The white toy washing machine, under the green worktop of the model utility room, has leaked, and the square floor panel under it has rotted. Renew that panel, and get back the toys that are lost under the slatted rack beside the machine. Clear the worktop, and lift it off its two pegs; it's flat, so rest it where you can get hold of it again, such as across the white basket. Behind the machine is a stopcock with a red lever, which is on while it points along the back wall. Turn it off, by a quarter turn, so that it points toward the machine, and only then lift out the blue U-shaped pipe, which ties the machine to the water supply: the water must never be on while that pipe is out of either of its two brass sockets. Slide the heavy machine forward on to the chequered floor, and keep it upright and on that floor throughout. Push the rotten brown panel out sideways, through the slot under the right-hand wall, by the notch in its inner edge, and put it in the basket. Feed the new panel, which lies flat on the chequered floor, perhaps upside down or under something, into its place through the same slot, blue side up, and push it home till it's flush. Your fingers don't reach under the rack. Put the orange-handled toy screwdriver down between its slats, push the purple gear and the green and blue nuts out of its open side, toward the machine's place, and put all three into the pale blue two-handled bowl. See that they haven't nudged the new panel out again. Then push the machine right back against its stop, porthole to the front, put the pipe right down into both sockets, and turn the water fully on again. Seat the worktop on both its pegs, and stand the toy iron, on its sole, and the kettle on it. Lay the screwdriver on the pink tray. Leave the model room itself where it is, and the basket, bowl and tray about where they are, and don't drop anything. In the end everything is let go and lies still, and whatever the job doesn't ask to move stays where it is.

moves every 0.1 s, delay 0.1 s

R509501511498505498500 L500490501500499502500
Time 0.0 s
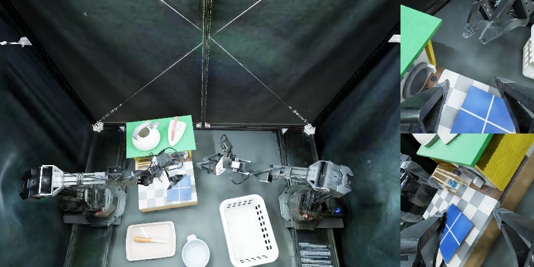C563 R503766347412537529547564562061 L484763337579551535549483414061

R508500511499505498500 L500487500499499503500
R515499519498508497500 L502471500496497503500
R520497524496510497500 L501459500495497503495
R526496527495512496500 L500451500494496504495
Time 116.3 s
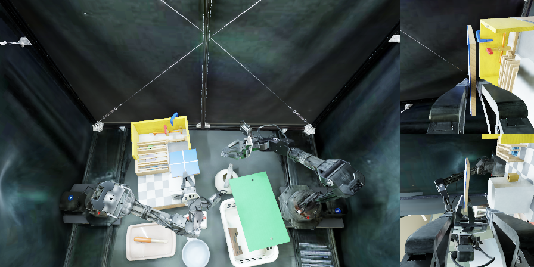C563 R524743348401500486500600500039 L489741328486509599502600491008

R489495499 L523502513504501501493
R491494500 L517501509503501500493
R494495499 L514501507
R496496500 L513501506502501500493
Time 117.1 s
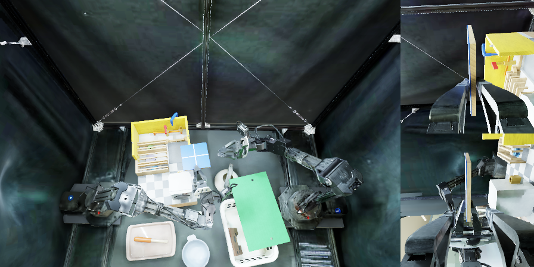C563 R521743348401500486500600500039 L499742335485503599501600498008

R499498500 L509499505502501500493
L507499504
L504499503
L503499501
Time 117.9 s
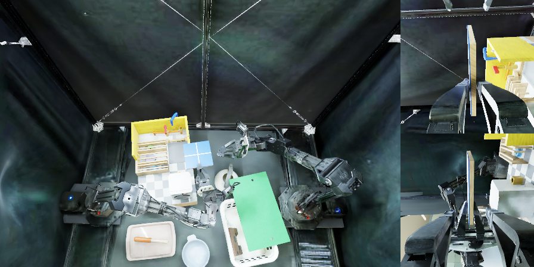C563 R521742348401500486500600501039 L502742336486501599501600499008

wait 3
R492501499
R485500498
R481499497
R483500498
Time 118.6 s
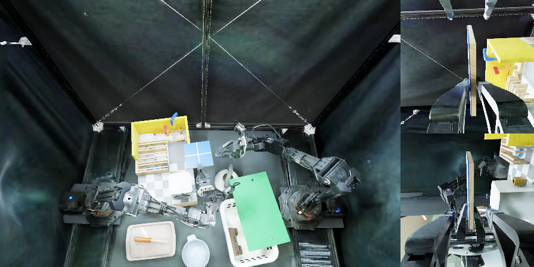C563 R518742347401500485500600500039 L502742336486501599501600499008

R485499498
R491499500
R493499501
R493499501
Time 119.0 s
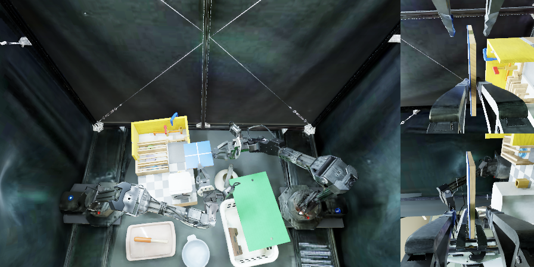C563 R513742346401500485500600500039 L502742336486501599501600499008

R492499500
R491498499
R491498499
R494500500
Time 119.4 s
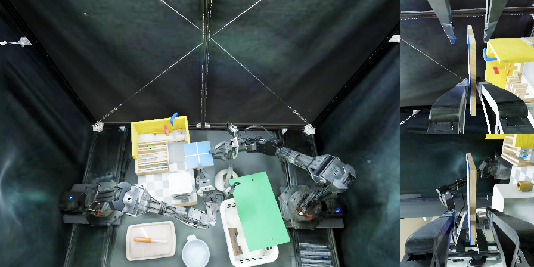C563 R510742346401500485500600500039 L502742336486501599501600499008

R497498500
hold
hold
hold
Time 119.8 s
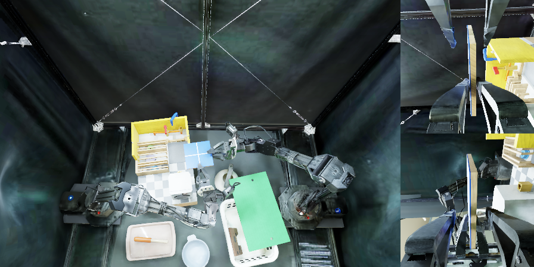C563 R509742346401500485500600500039 L502742336486501599501600499008

hold
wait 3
R501499500500500500462
R500499500500500500462
R500499500500500500476
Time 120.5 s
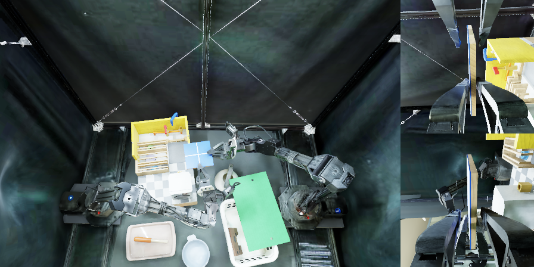C563 R509742346401500485500600501016 L502742336486500599501600500008

R501500500500500500494
R500500500500500500494
R501500500500500500494
R500499500
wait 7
L500500500500500500537
L500500499500500500537
L499500501501500500527
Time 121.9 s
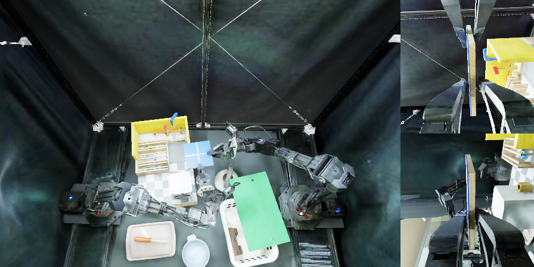C563 R509742346401500485500600501008 L502742336486501599501600499026

L499499501501500500508
hold
hold
hold
L502500486
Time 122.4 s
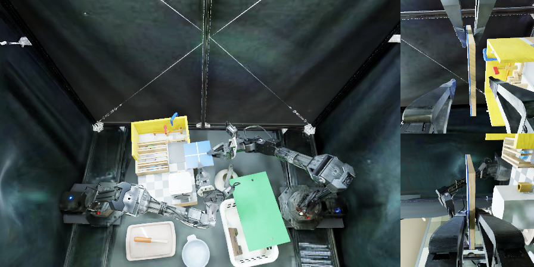C563 R509742346401500485500600501008 L502742336486501599501600500044

L504500472
L506500468499499493500
L508501469498499486500
R511503507 L507502483497498481505
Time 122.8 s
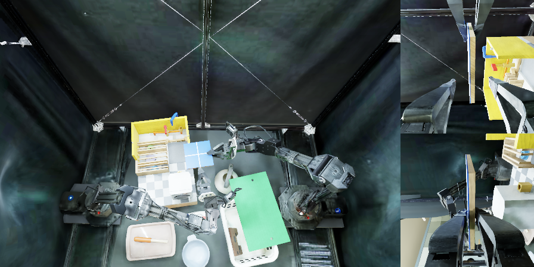C563 R509742346401500485500600501008 L503742329486501599505600500044

R522505514 L505503497497497479505
R532508523 L504502504497498481505
R537513525 L503502506497498484500
R538512524 L503502506497498485500
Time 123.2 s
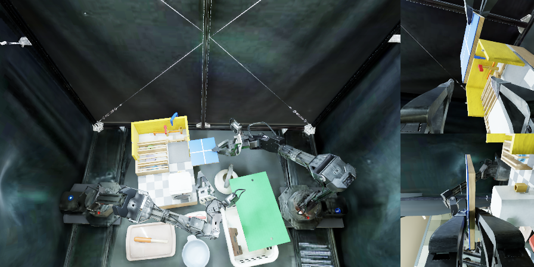C563 R516742351401499485499600502008 L505742327484507599528596498050

R532521522499502498494 L503501507497497485500
R528529522498504498494 L504501507497498485500
R524535522498504498494 L504502507497498485500
R514542519497505499494 L503501506497498485505
